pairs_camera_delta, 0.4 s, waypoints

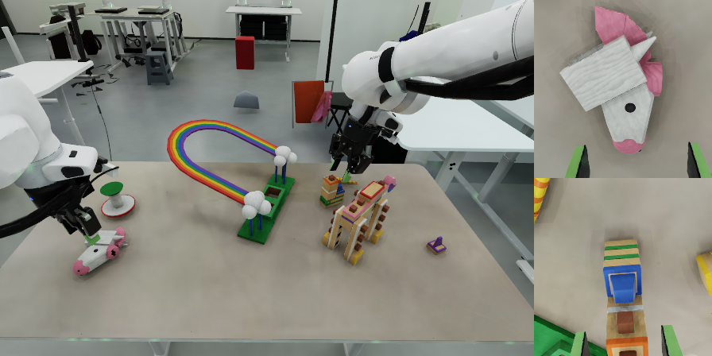R 203 -11 800, -25 83 50, 46 55 -69, 54. L -398 125 611, 0 77 63, 89 29 -35, 64. Camera 584, 2 -79 -61

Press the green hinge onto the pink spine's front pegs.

R: position x=+0 y=+0 z=+0 rotation rx=+0.1 ry=+0.1 rz=+0.0 grip=+1 | L: position x=-10 y=+13 z=+9 rotation rx=-1.0 ry=-1.0 rz=+0.5 grip=-1
